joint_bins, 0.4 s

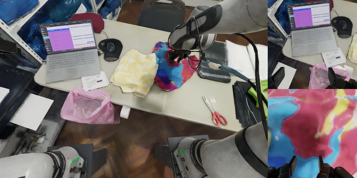R joints -1 22 -1 -127 2 149 -9, 549 -340 71, -1 0 -100, 9 -100 0, 50. L joints 8 -63 3 -162 -2 128 10, 355 373 414, 49 2 -87, -1 -100 -2, 89. Camera 71 -3 717, 41 -6 -91, -7 -100 3

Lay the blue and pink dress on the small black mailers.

127 128 128 128 128 128 128 143 128 128 128 128 128 128 128 255
